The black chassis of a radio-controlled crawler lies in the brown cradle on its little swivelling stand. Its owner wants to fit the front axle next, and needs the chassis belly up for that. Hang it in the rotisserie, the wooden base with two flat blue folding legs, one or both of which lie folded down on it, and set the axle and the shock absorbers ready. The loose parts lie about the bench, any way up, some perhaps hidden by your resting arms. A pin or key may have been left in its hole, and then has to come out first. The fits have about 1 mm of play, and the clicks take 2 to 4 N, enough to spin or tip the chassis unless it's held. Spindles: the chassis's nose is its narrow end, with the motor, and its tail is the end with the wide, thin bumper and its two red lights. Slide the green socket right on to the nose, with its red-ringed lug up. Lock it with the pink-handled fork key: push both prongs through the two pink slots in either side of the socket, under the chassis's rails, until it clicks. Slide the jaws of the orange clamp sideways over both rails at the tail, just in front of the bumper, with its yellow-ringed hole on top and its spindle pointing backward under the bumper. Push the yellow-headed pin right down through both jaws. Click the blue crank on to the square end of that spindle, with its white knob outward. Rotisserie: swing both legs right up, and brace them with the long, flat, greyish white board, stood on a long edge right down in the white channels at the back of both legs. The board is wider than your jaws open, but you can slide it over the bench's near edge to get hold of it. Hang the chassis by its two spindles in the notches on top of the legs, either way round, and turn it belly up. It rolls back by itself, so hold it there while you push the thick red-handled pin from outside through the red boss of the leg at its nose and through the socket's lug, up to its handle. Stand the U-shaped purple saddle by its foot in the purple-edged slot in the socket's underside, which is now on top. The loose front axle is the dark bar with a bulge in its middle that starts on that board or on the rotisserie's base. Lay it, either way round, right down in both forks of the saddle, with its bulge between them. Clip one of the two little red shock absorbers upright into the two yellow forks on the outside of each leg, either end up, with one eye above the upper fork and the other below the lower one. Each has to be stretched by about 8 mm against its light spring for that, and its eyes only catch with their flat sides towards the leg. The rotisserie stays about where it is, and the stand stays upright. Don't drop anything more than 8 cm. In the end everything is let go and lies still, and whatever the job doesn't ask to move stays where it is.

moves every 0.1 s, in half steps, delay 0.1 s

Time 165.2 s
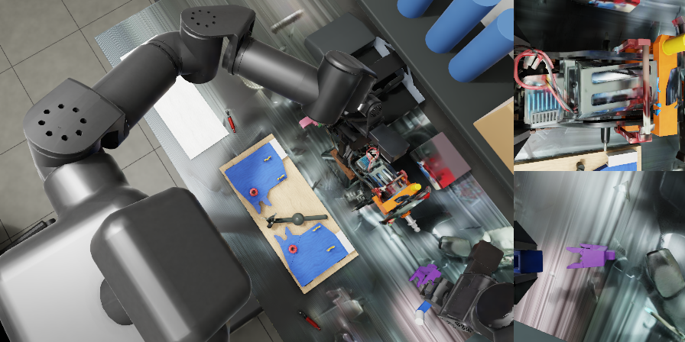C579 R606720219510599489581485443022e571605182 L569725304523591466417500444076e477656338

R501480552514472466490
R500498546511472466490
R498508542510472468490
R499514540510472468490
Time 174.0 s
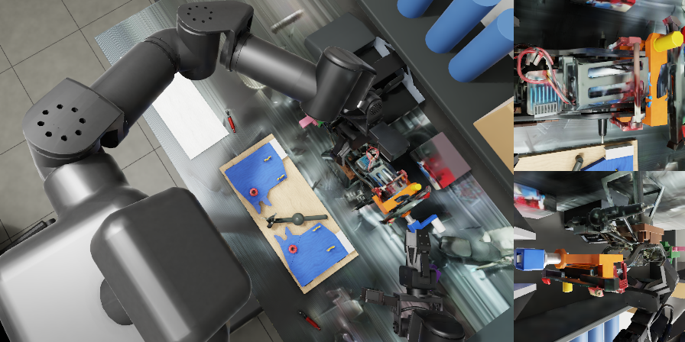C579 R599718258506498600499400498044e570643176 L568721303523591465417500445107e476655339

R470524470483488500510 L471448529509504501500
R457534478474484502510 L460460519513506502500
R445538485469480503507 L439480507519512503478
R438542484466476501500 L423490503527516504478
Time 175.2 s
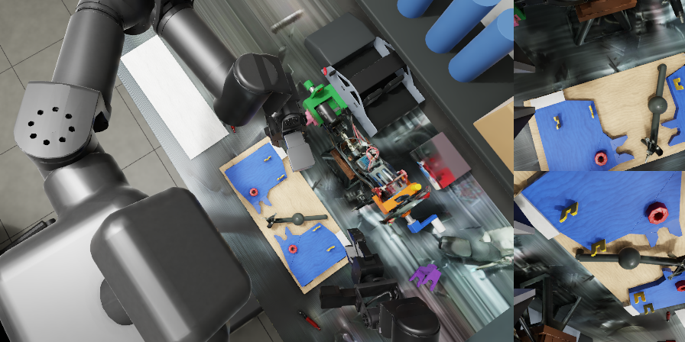C579 R563735254486570571496428570053e572622174 L520718313511599491405508470034e446642355

R440496524461510493500 L414562563493494503500
R437498525458508494500 L412562566494492505500
R439500526458508494500 L413562567494492505500
R438500528460508495500 L413562567494492505500
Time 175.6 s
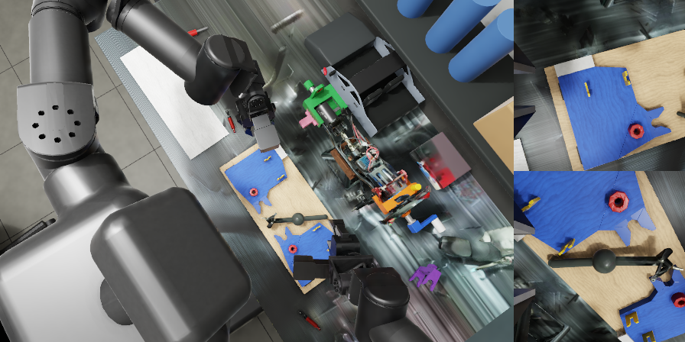C579 R552735258496589546499454589053e573618184 L504729324510598486405505468033e426641355

R434502526460508495500 L416558566495492504500
R436502527461508493500 L421556563495492504500
R439502526463508494500 L437544549497494505500
R446502526465508495500 L454532539499496504500
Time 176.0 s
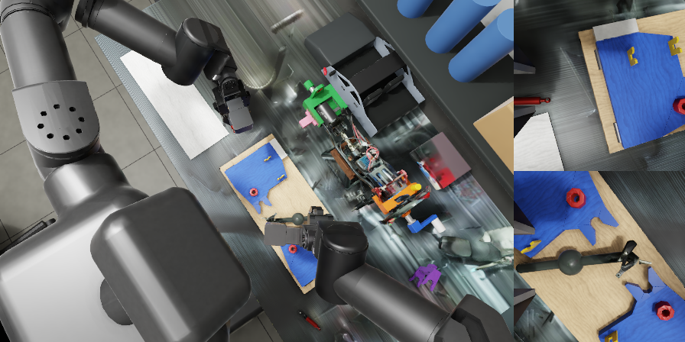C579 R541735262502598520504480598053e572619204 L490739333509598481406502465033e414639353

R464502521475506495500 L476516525
R474502516483504496500 L489506517
R491504506489504498500 L496502509
R501502506 L496502509
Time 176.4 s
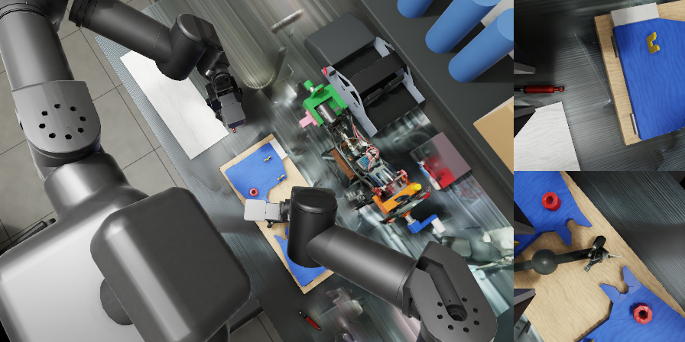C579 R531735266506600499507501600053e567623221 L485743337508598480407500464033e411638352

R506502499 L496502509
R504502498 L496502509
R504502498 L496502509
R504502498 L497502508
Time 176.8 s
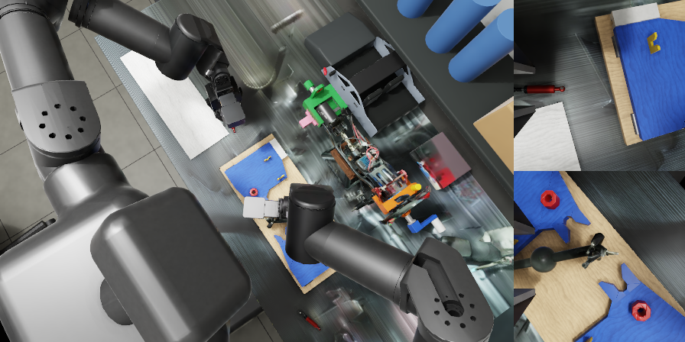C579 R531735266506600498508501600053e566623222 L485743337508598480407500464033e411638352

R504504498 L498500506
R504502498
R504502498
R504502498
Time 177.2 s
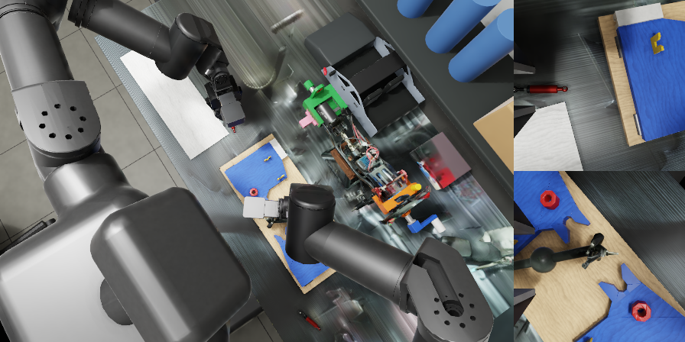C579 R531736266506600498508502600053e566623222 L484743338507598481407500464033e411638352

R504502498
R504502498
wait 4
R503512499500500500494 L502514497500500500495
R504526501500500500494 L504526493500500500495
R503536499 L503538485
R501540498e502540494 L503542485
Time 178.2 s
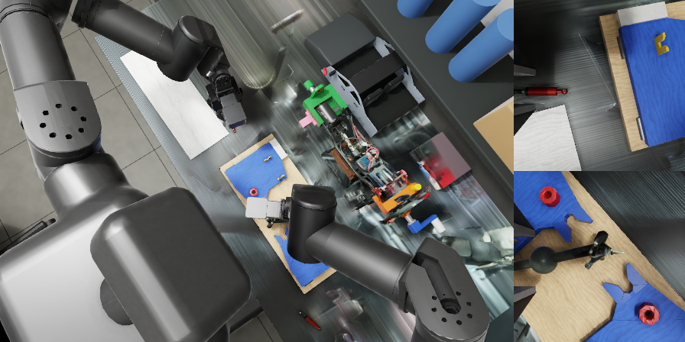C579 R533739266506600498509501600049e566626222 L485746338508598481407500463029e413640352

R501540498e501544491 L500540486
R498542496 L501534488
R498538499 L500526490
R497534498 L500522490
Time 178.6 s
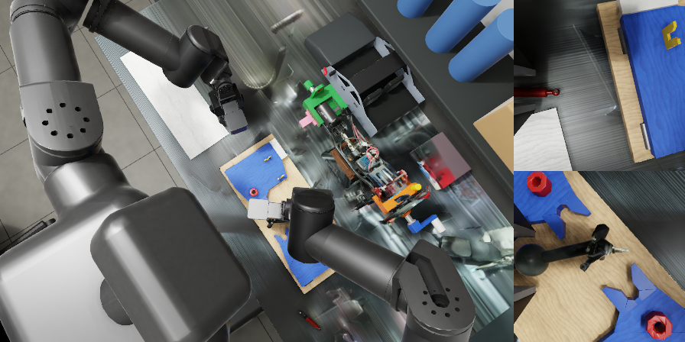C579 R533747266506600498509501600049e566633221 L486753337508598482407500463028e417643353

R497520498500500500460 L498512492498500499472
R496506499500500500460e502512494 L500506493498500499472
R498500503502500501464e502508494 L499502494498500499485
R496500502502500501467 L499502494499500502490
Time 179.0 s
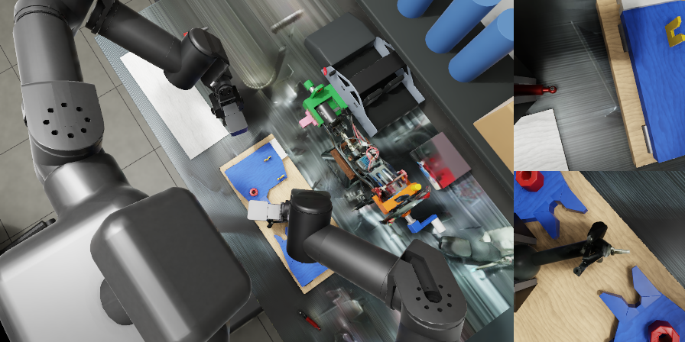C579 R533751266506600498509502600034e565636221 L486755337508598481407501463011e418644353

R497500501500498500467 L499502494499500502490
R497500501500498500467 L499502494497502501490
L499502494
L499502494
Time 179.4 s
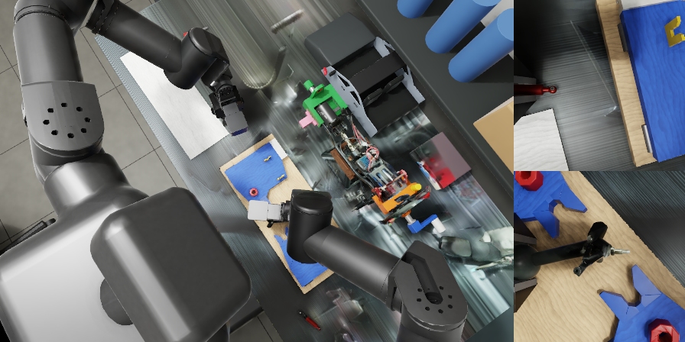C579 R533751266506600498509501600034e566636221 L486755337508598481407500463011e418644353

L499502494
L499502494
L499502494
L499502494
L498502496
L498502496
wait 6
R500480500 L499482497
R500462500 L499464497
R508442506 L510448500
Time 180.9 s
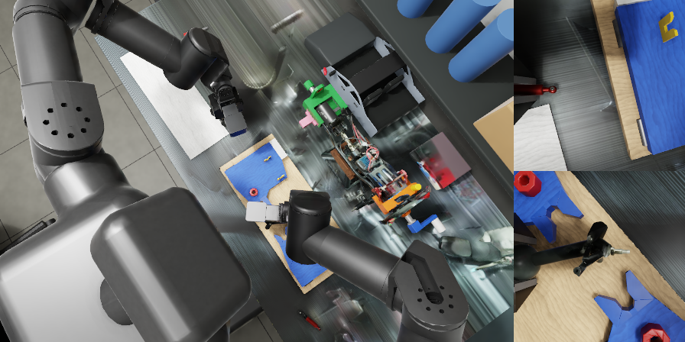C579 R532749265505600497508502600034e566634221 L485754335507598479407499464011e417643353

R512432503 L518440498
R517440490502498497490e516460470 L540454481502498494490
R521452476503492492490e515464467 L556470468500496493490
R527468446501486488490 L574478444494496491490
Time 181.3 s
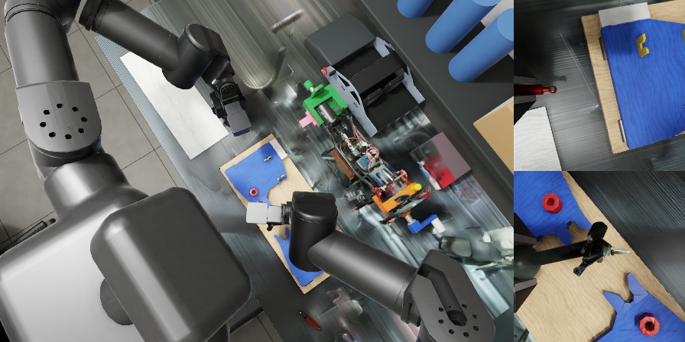C579 R533738264506600498506502600034e568628218 L487746333508598480407500463011e415641353

R533478426500482486490 L584480434493494488490
R546484408500480483490 L583478424491490489490
R551486399500480483490 L579476416487488491490e548542494
R565492401499486487490 L569472423484484492490e536544490
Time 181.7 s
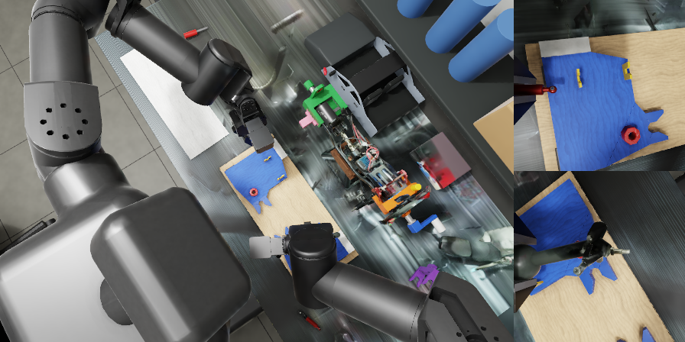C579 R539733247516599501490501600034e570617210 L504742317515595474410502456011e426646354

R575498408500492490490 L558472428481480492490
R592508425499500497490 L543482452487482494490
R600516435499508504490 L531490465491488496490
R619520453501516506490 L517508482495494497490
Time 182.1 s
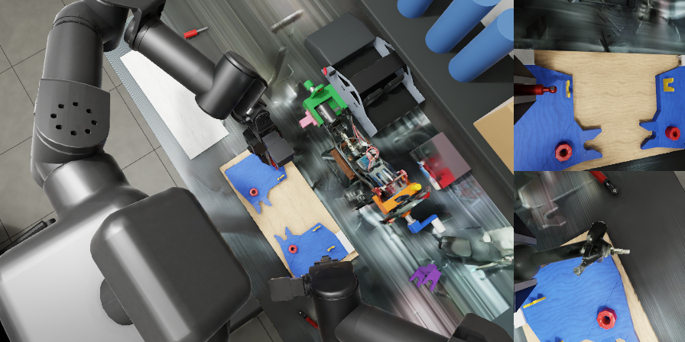C579 R552735230517598501484501599034e571608199 L514738303523591466416500445011e432653352

R618524462499520509490e502492441 L511522498
R616524472500520507490 L504516505
R609524475502520508490 L502504504
R581532480501516506490 L505498503
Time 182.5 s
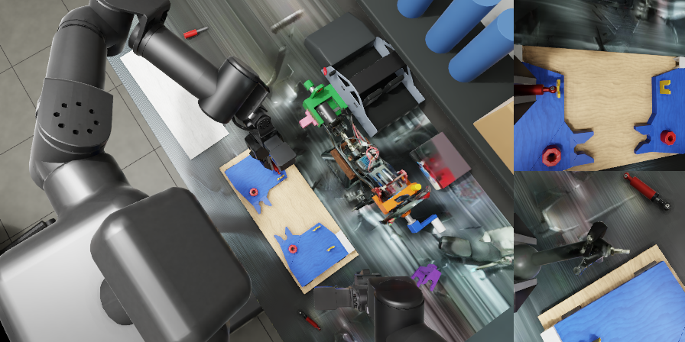C579 R573740222509600499496501600034e572607188 L515741302524590464417500444011e433655351

R561540486501512503490e507550468 L505498503
R525546495501506503490e508558474 L504496505
R513548499 L505496506
R503540502 L505496506
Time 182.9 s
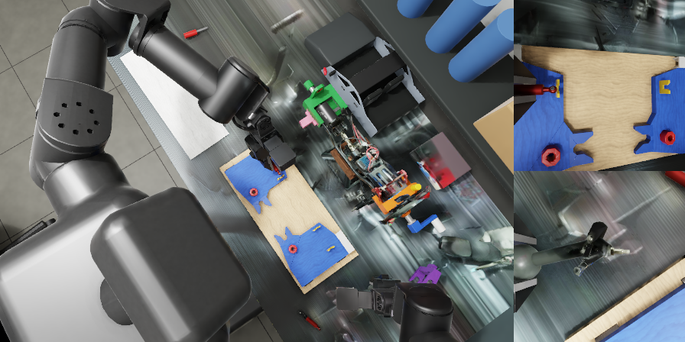C579 R582747219506600498502502600034e573614183 L515741301524590464417500444011e433655351

R508530503 L504496505
R508514506501500498523e501520491 L504496505
R508504503501500498523e499512487 L505496506
R507500500501502498520 L505496506
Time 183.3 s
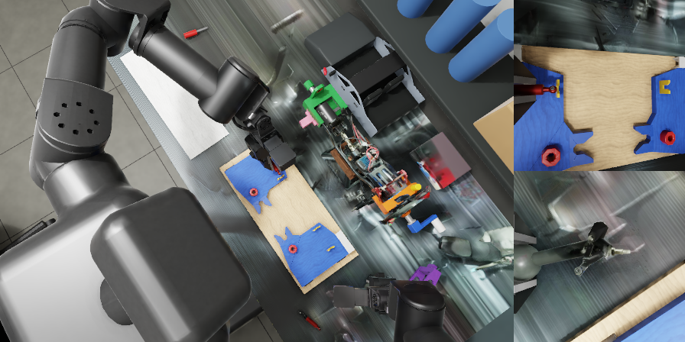C579 R582754220505600498502501600043e574620184 L515741301524590464417500444011e433655351

R506498502501502498506 L504496505
R508498503 L504496505
R508498503 L504496505
R508498503 L504496505
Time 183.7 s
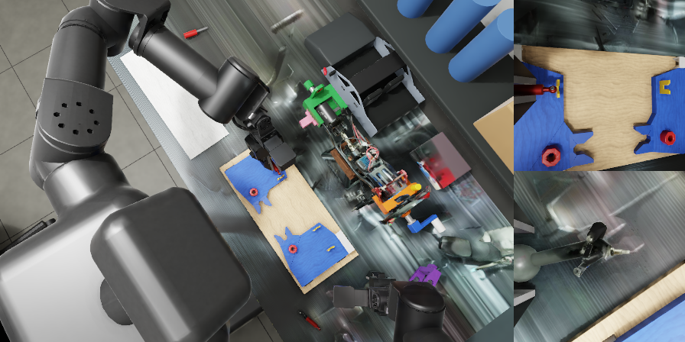C579 R582754219505600499502501600055e574621183 L515741302524590465417500444011e433655351

R507498500 L504496505
R507500500 L504498505
R507500500 L504498505
R506500502 L502498504
R504498501 L502498504
R504498501 L502498504
R504498501 L502498504
R504498501 L502498504
R504498501
R504500501
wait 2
R502480501 L497504501501498503490
R500462500 L497508501
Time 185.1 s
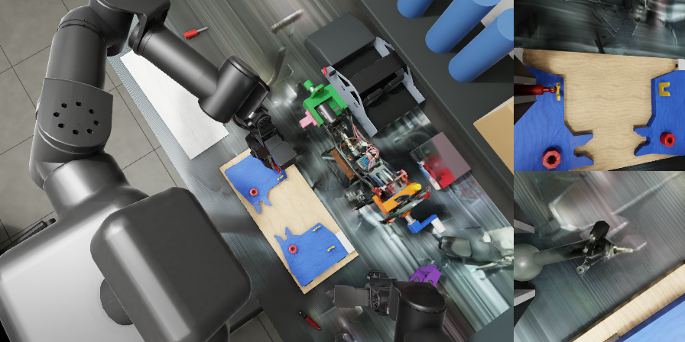C579 R582753220506600499502501600055e574620183 L516741302524591465417501444011e433655351

R501450503499502502500 L498508496
R499450504497504505500 L496510495
R505466511494512515478e498496482 L496512495
R508482513491518523478e501516496 L498512496
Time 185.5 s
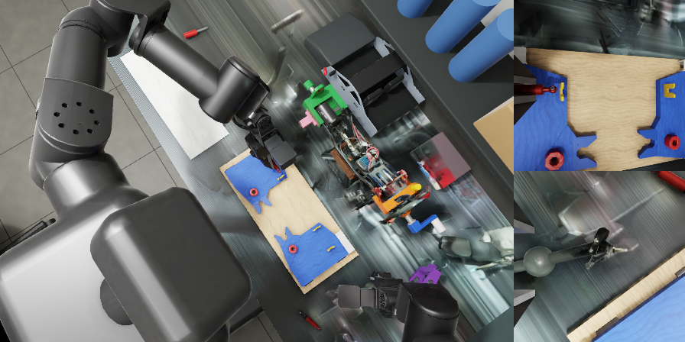C579 R581744220501600496505504600052e573615181 L515742303524591466418500443011e434655351

R516490518490524529484 L499512494
R513492521488524533495 L499514494
R504494515485528526500 L497514493
R488494507484532520500 L499514497
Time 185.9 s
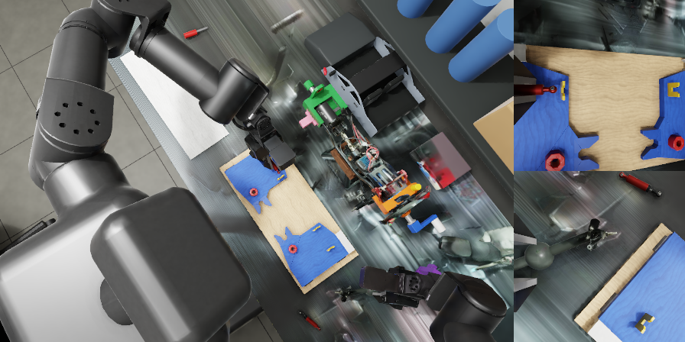C579 R582741223478597489521516596033e574619183 L515745303524591465418500443011e434656351

R465494498483534510500 L503508492
R452494489483536500500 L506502487
R427492479484536492500 L507498486
R421492473482538483500 L508496484
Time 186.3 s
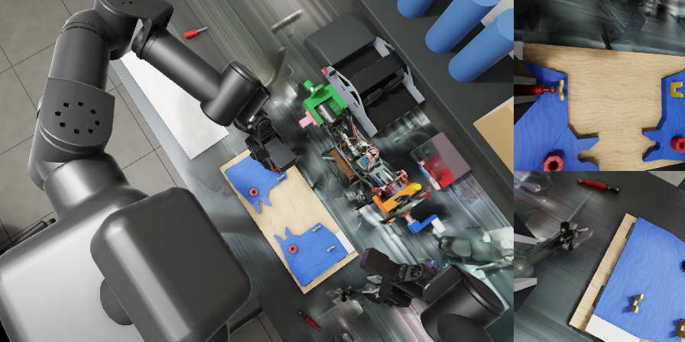C579 R575741222470594485546528584033e574619184 L515746302524591466418500443011e435657351

R410488468482534483500 L508496484
R410490468484532482500 L511496483
R415494464492522480500 L509498487505500503490
R423498464497510479500 L506502492510500507490
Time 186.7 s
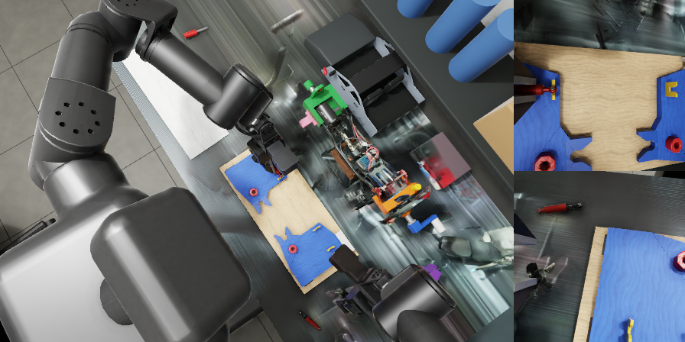C579 R558739215480596481570528565033e573614182 L516746300523592467418500443011e437658350

R431506456503498481500e500510490 L504502491512502508490
R439510454510486482500e498512484 L504502491512502508490
R446514444513480485500 L506504492513502506490
R451516445516474484500 L503506495514500507490
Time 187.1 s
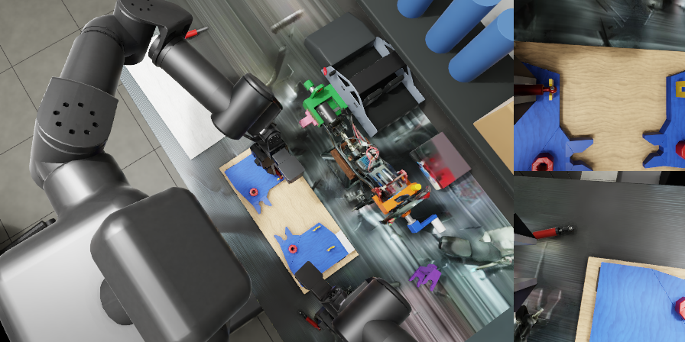C579 R547741207497599486571512569033e573617179 L517746299517595475418499443011e444660349

R460512451511480488500 L502508497513500509490
R467508463506486495500 L502506497512500508490
R485504483502492497500 L502504497507500504490
R492502490
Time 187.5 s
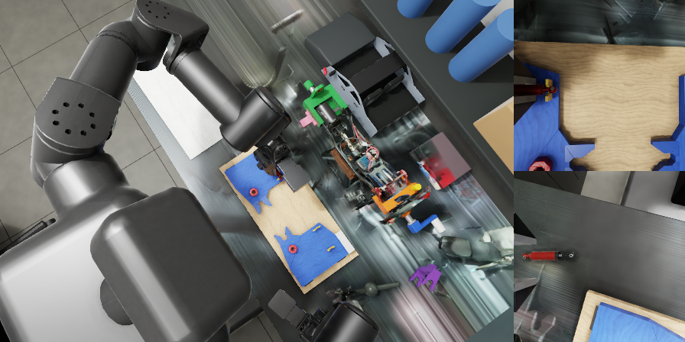C579 R541743199507600495562500578033e573620175 L517747299512598483418500442011e450662347

hold
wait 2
L501500498500502500520
L501500498500502500520
L499500497498500499516
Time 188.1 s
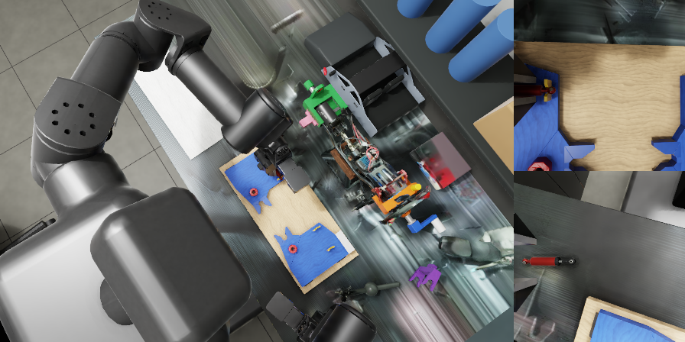C579 R540743199507600494562501579033e573621176 L517747299511598484418500443020e451662347

hold
hold
hold
hold
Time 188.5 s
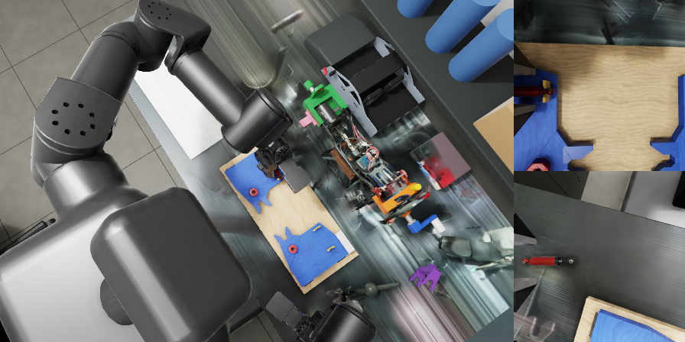C579 R540743199507600494562501579033e573621176 L518747299512598484418500443030e451662347

R500512500 L496482502
R503526499 L496464507
R502536497500502500500 L501458506506500502500
R502540497 L503462499512500503500
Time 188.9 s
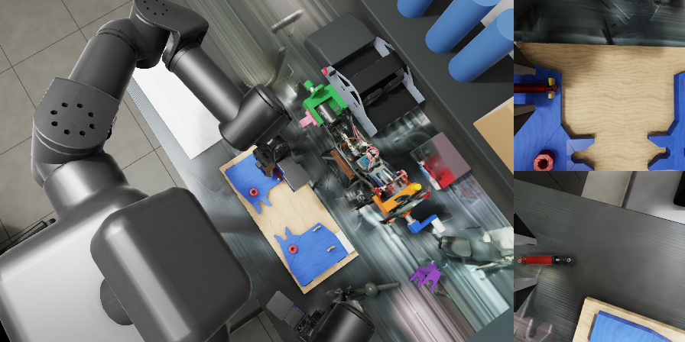C579 R541747199507600494562500579033e573623177 L516743300511598484418500443030e452661347

R499538497 L511472476520500506523
R499534497 L515482467528500509523
R499526497 L511490452520502509532
R499518497e497516493 L509488465522500507521e612448467
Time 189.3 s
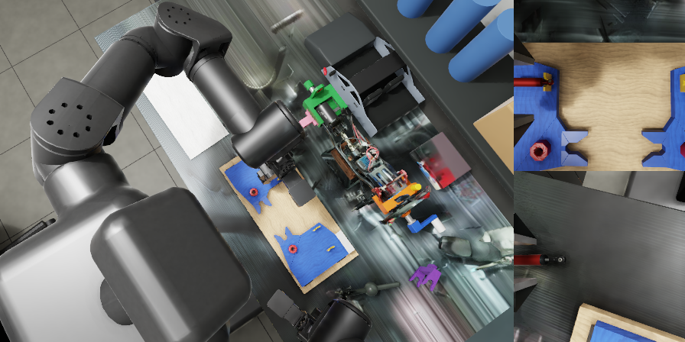C579 R541753199507600494562500578033e573629178 L517739295506600495418502442049e462661344

R500510500502500501467e498510489 L496490449509500501512e567472476
R499504497500502500467 L482494437495502497500e522496489
R499500497499502502480 L469504438480502494500
R500500500500500500490 L500500500500500500500
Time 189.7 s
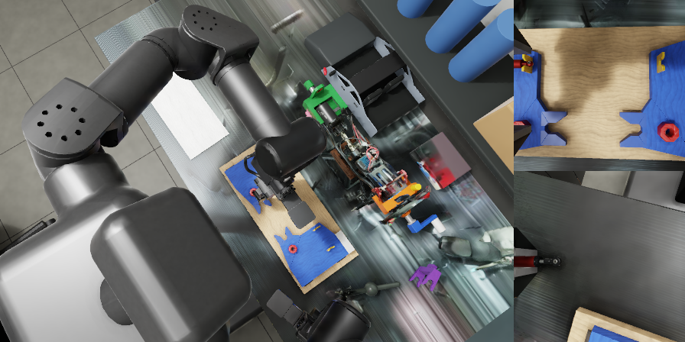C579 R540755198506600495562500579011e573630177 L516738285506600500418504443070e475656339

R500500500500500500490 L500500500500500500500
R499498502500500500490 L507496486495500494500
L492502490
hold
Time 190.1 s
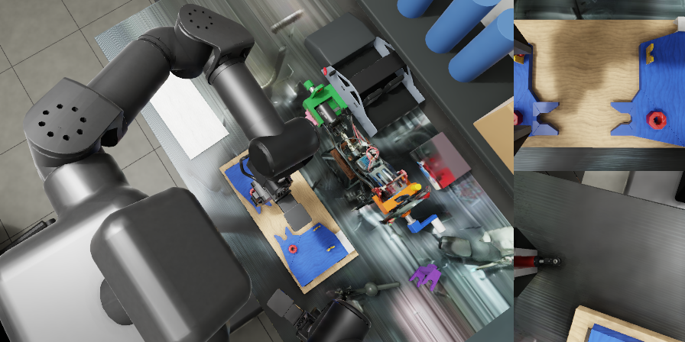C579 R541755199506600495562500579011e573630177 L515738282508600495418504442070e473657340

hold
hold
R501496496
R502490494
R502492494
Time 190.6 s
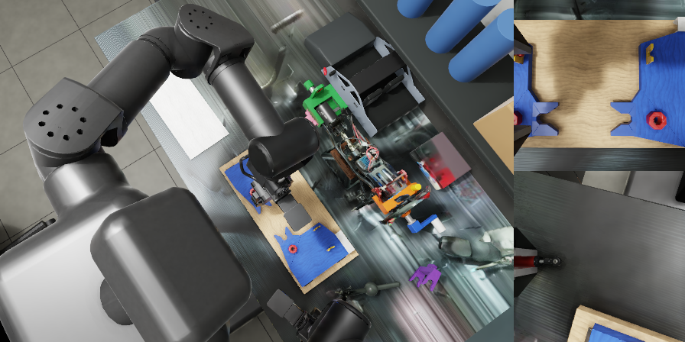C579 R541754199506600495562500579011e573630177 L515738282508600495418504443070e472657340

hold
hold
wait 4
L496508492497500501500
L491518484496500499500
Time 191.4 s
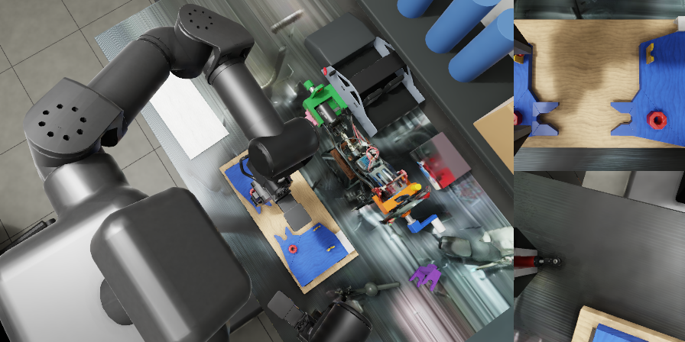C579 R541754198506600495562500579011e573629176 L515738282508599494418503442070e472657340

L486528478494502498500
L484532474491502499500e497490508
L479532474489500498500e497488508
L484530482492502497500
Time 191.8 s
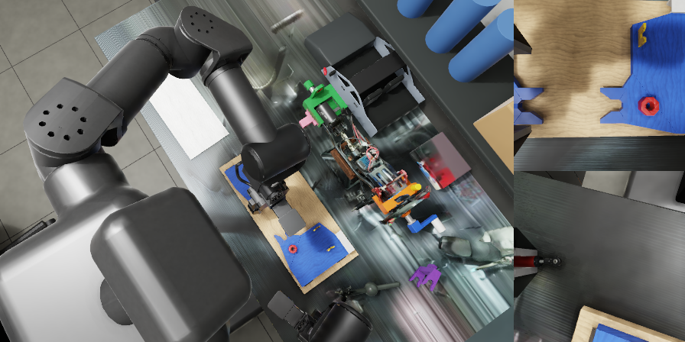C579 R541754198506600495562500579011e573629176 L513743277509599489418501443070e471658341

L485532480494502498500
L486530478494500498500
L490528486496500499485
L496526495499500502485
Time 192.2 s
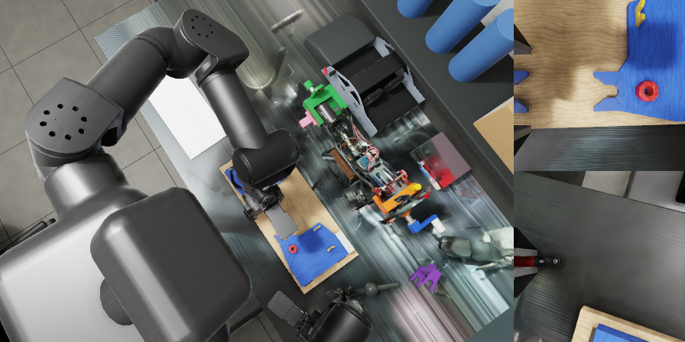C579 R541754198506600495562500579011e573629176 L510750272512598483418500443067e469660341

Re498506492 L501514498502500501460
Re498506492 L501504496500500500460
L499500497500500500460
L499500497500500500460
